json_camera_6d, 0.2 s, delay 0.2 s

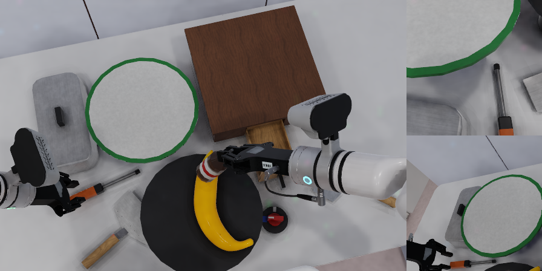R 40 30 828, -71 -8 70, 69 -30 66, 18. L -249 111 987, 40 12 91, 43 85 -30, 29. Camera 1024, 0 -33 -94
{"right": {"position": [0.040, 0.030, 0.828], "rotation": [-0.156, -0.952, -0.263, 0.690, -0.296, 0.661], "gripper": 0.018}, "left": {"position": [-0.249, 0.111, 0.987], "rotation": [0.811, -0.510, -0.286, 0.431, 0.852, -0.298], "gripper": 0.029}}

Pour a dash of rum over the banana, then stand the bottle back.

{"right": {"position": [0.019, 0.074, 0.832], "rotation": [-0.028, -0.995, -0.094, 0.518, -0.095, 0.850], "gripper": 0.000}, "left": {"position": [-0.249, 0.111, 0.987], "rotation": [0.812, -0.509, -0.286, 0.430, 0.853, -0.298], "gripper": 0.030}}
